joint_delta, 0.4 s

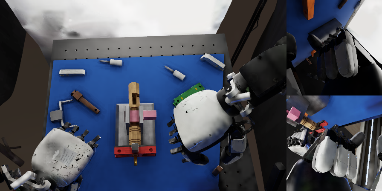R joints -5 -65 72 54 -73 -131, 320 -121 127, -75 -18 -63, 2 -97 26, 21, tips 47 97 65, 49 49 71, 27 75 4, 40 74 -11, 54 71 -26. L joints 59 -47 31 148 56 -81, 330 146 45, -5 -53 -85, 85 -47 24, 26, tips 30 -101 71, 28 -52 74, 13 -73 13, 26 -76 -3, 41 -77 -15. Camera 174 17 684, 46 -1 -89, -2 -100 0

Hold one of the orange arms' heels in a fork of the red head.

R501500500502499501506t500500500i500501500 L473563561415411218508t500500500i500500500
